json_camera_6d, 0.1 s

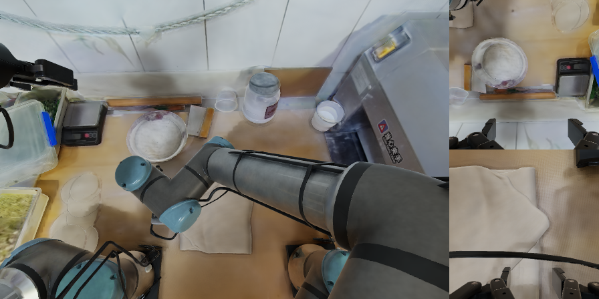R -144 181 722, 16 43 89, -99 7 15, 55. L -348 -130 428, -2 -5 100, -100 1 -1, 88. Camera 766, 1 -43 -90
{"right": {"position": [-0.144, 0.181, 0.722], "rotation": [-0.001, 0.900, -0.435, -0.987, 0.070, 0.147], "gripper": 0.055}, "left": {"position": [-0.348, -0.130, 0.428], "rotation": [0.012, 0.999, 0.048, -1.000, 0.013, -0.015], "gripper": 0.088}}

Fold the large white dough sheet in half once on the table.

{"right": {"position": [-0.147, 0.180, 0.726], "rotation": [-0.001, 0.901, -0.433, -0.987, 0.068, 0.144], "gripper": 0.055}, "left": {"position": [-0.348, -0.130, 0.428], "rotation": [0.012, 0.999, 0.048, -1.000, 0.013, -0.015], "gripper": 0.088}}
